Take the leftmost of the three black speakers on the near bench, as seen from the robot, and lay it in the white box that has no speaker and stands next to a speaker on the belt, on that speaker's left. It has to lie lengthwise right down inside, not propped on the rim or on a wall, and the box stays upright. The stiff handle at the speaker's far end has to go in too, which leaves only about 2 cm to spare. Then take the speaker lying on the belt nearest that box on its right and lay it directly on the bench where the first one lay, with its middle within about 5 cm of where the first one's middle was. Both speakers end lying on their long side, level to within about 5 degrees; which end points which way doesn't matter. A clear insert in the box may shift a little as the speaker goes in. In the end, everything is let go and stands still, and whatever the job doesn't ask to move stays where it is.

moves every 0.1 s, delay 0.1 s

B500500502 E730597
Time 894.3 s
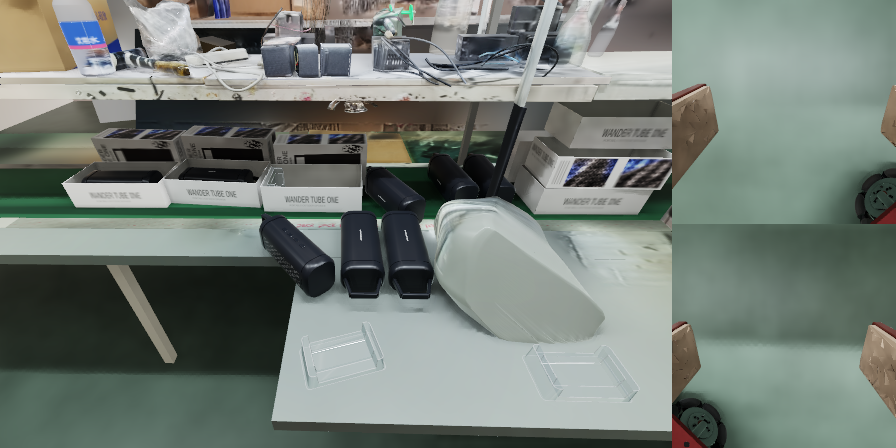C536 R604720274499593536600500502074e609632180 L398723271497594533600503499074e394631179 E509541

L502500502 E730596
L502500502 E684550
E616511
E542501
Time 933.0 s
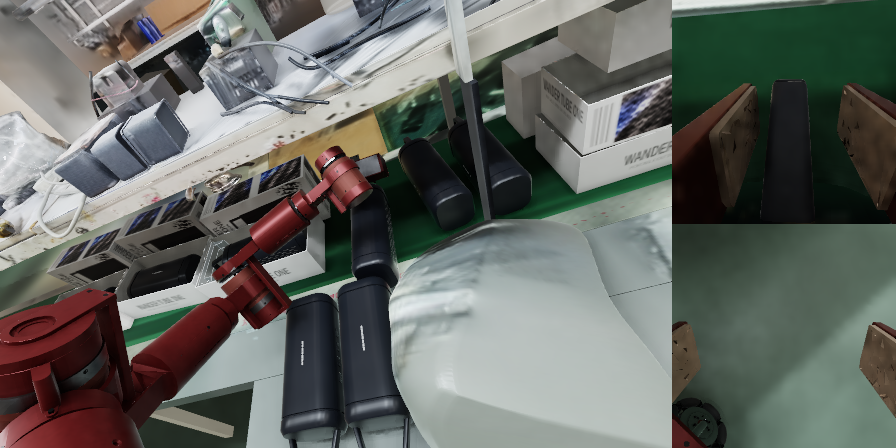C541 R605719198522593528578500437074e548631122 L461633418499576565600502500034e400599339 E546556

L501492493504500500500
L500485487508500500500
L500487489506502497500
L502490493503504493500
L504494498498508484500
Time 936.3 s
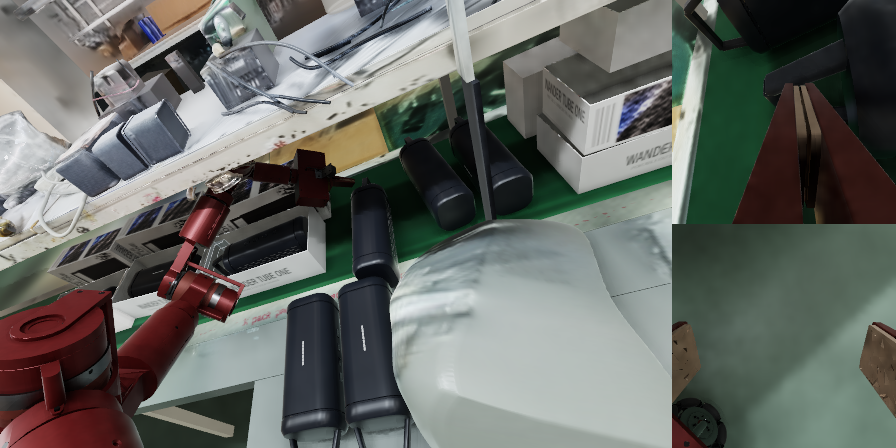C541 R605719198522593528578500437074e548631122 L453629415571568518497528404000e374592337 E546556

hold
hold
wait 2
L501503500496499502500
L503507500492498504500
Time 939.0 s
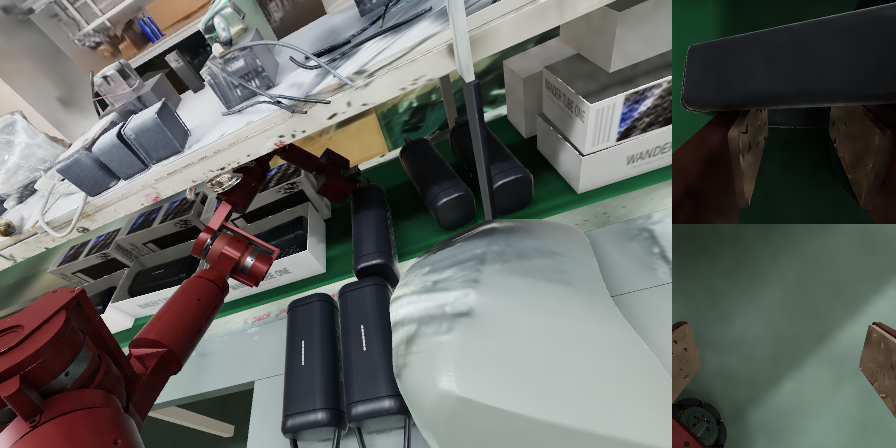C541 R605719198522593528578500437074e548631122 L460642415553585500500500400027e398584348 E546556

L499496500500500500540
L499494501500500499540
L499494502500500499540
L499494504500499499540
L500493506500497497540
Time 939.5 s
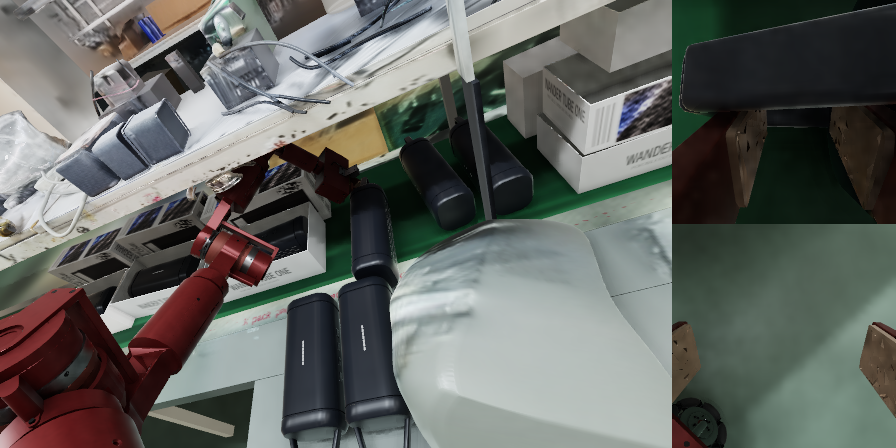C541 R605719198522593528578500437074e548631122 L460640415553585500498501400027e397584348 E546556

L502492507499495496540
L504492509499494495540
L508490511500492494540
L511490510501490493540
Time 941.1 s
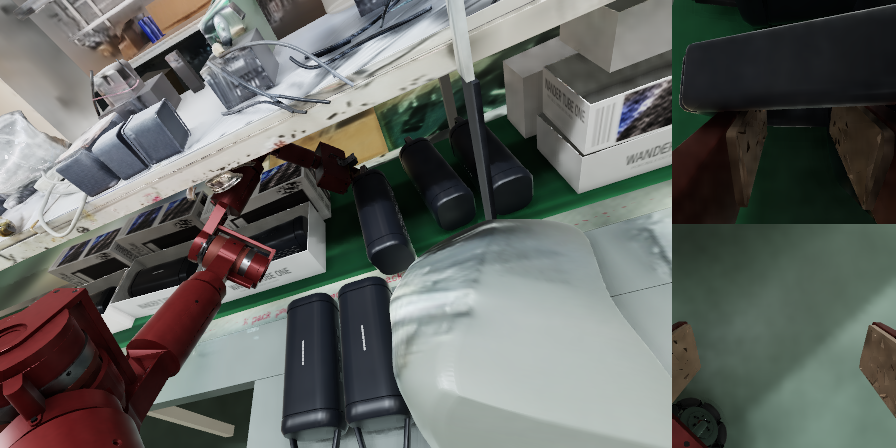C541 R605719198522593528578500437074e548631122 L463636420561579509511502401027e395585347 E546556

L500500500500500500540
L500500500500500500540
L503497502500495498540
L506495504501491496540
L504495502502490496540
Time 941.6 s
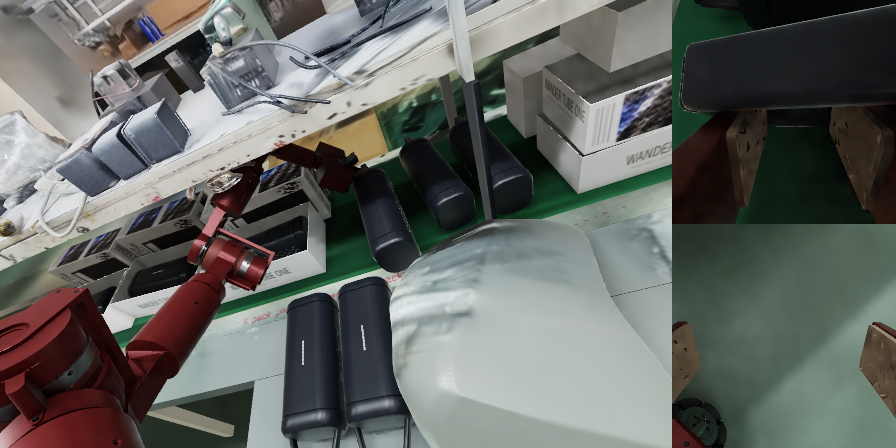C541 R605719198522593528578500437074e548631122 L465634421563577513518502402027e392587345 E546556

L501497499504490497540
L496498496504489497540
L492499493504488498540
L488500491503488498540
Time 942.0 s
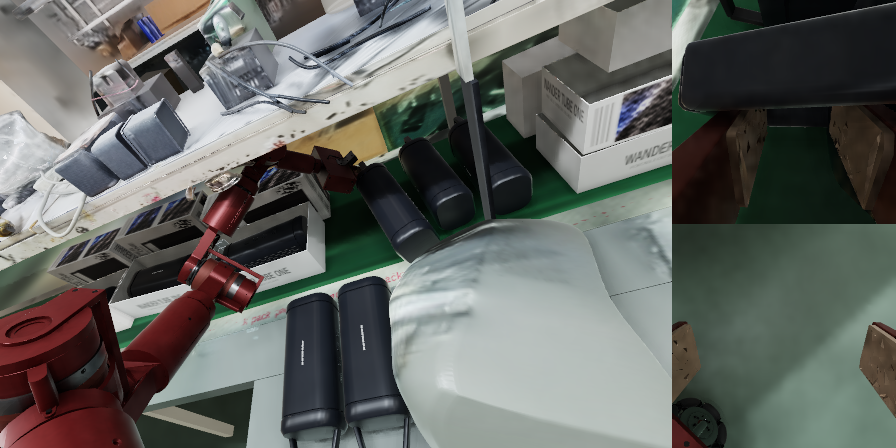C541 R605719198522593528578500437074e548631122 L464632419562573529535507407027e382593339 E546556

L485499490503488498540
L481499489503488498540
L479497488502488498540
L478497489501489497540
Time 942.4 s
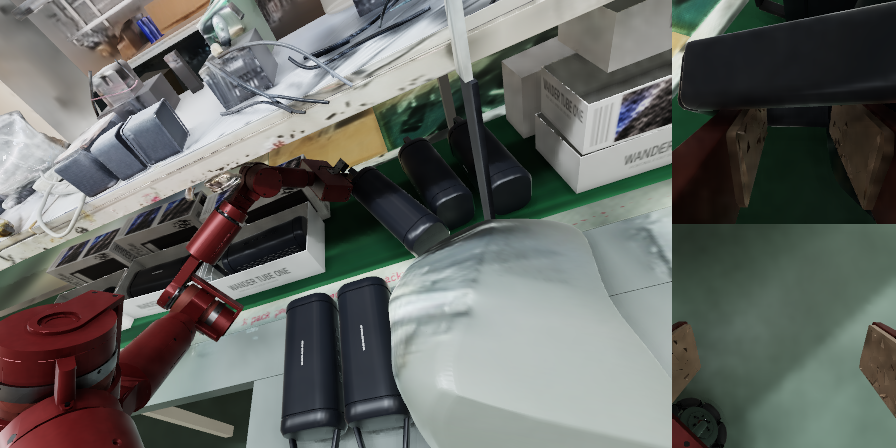C541 R605719198522593528578500437074e548631122 L456630415558569543552509415027e369596330 E546556

L477495489502489497540
L477496489501489497540
L477495490500490497540
L478495491500490497540
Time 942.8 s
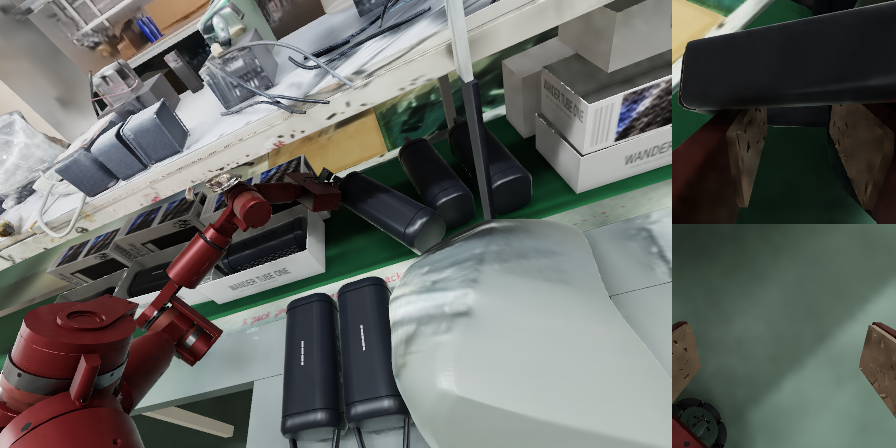C541 R605719198522593528578500437074e548631122 L447628410554566553566506425027e359597322 E546556

L479494491500491497540
L478493490500491496540
L476491490499491496540
L473490488498491496540
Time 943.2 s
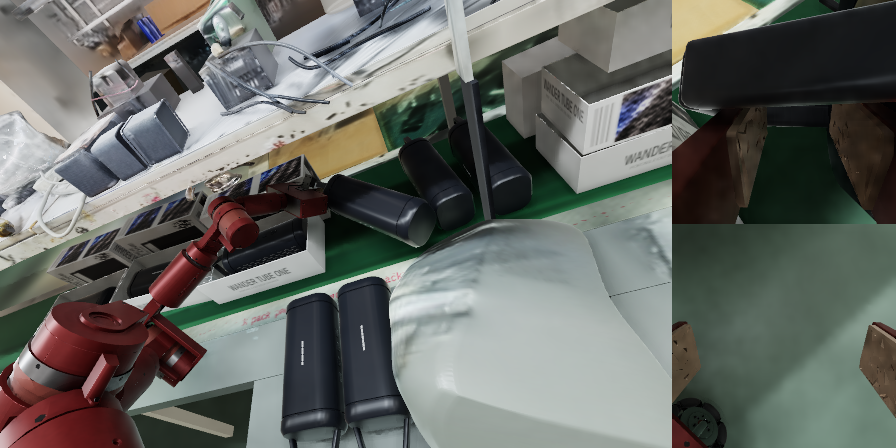C541 R605719198522593528578500437074e548631122 L437624406549563560576502435027e351597314 E546556

L471488487498491495540
L468486485498491495540
L467486484497491495540
L470487484496493496540
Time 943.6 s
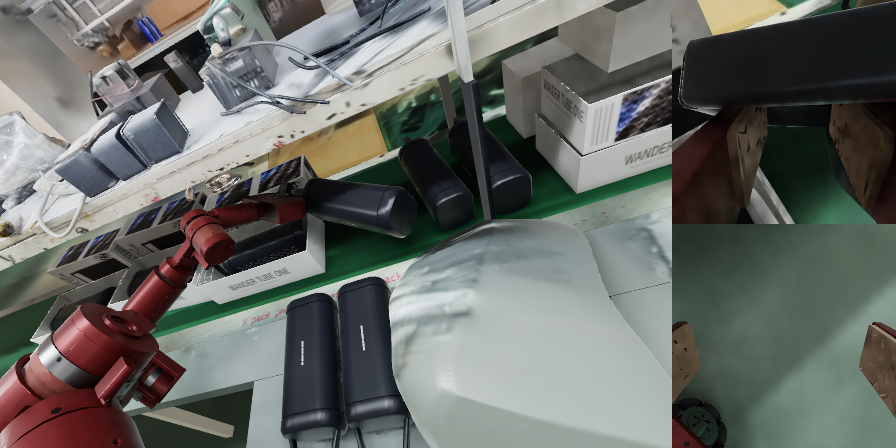C541 R605719198522593528578500437074e548631122 L424617400546561565584495446027e343594305 E546556

L472489484496495497540
L474489484496497498540
L478491485496499498540
L479492485497500499540
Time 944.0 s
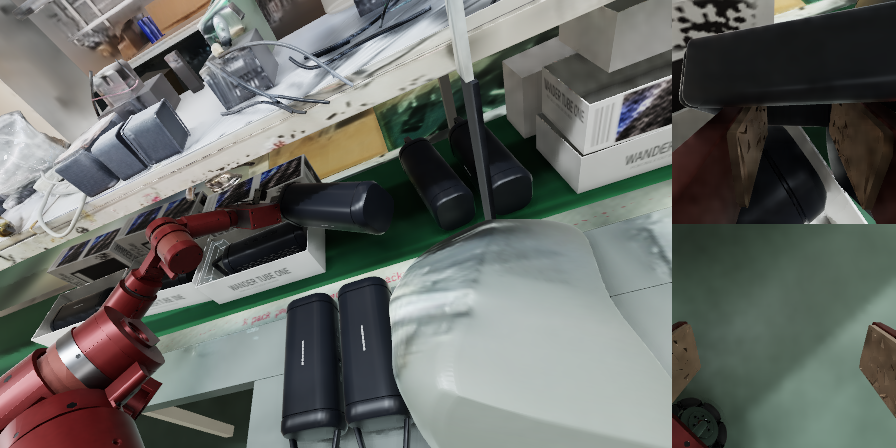C541 R605719198522593528578500437074e548631122 L413612393545563563586488450027e336590296 E546556

L479492484496500500540
L480494482496502501540
L480495482496503501540
L479496480496504501540
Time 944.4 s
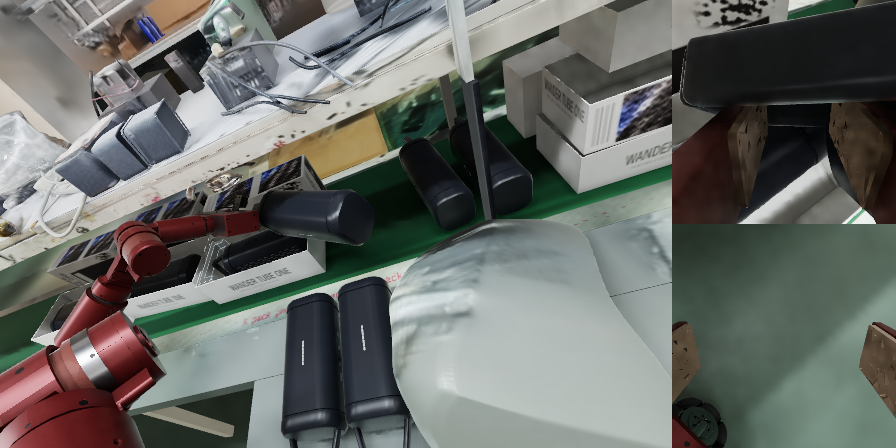C541 R605719198522593528578500437074e548631122 L404609386546567558585487448027e331585289 E546556

L480497479496505502540
L479498477496507503540
L479500475496508504540
L478503473496509504540
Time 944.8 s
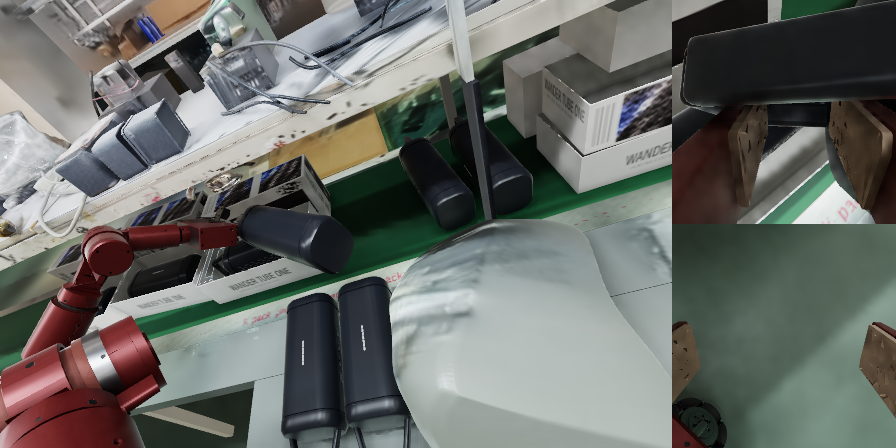C541 R605719198522593528578500437074e548631122 L395608376549572549579488440026e328581282 E546556

L477505472496511505540
L475507469496512506540
L474510467496513506540
L473513467497513505540
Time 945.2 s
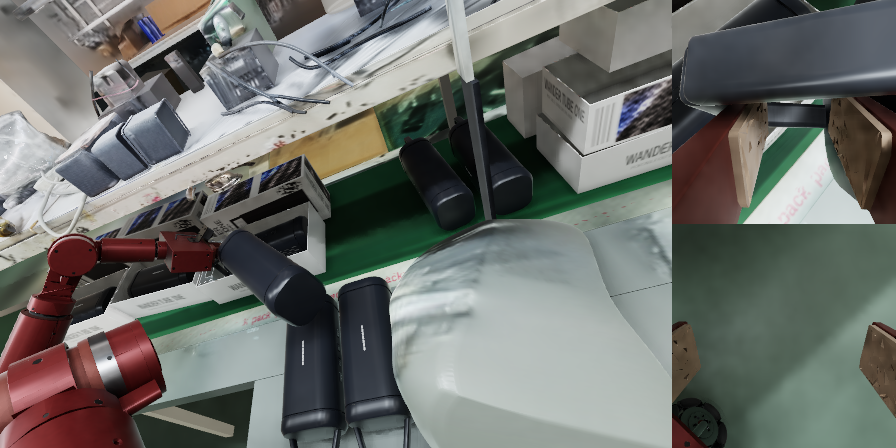C541 R605719198522593528578500437074e548631122 L385610363550579535567490427026e326580274 E546556

L472515467498512505540
L472518467498511504540
L472519468498510503540
L475518471499507502540
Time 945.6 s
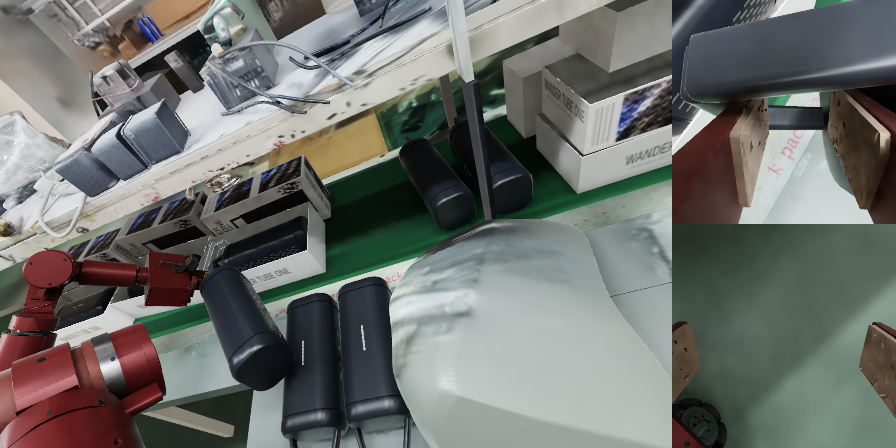C541 R605719198522593528578500437074e548631122 L373617349551583524554492416025e328583265 E546556

L478519473500505502540
L482520474502505503540
L485521474502504503540
L490521477501503503540e506500472
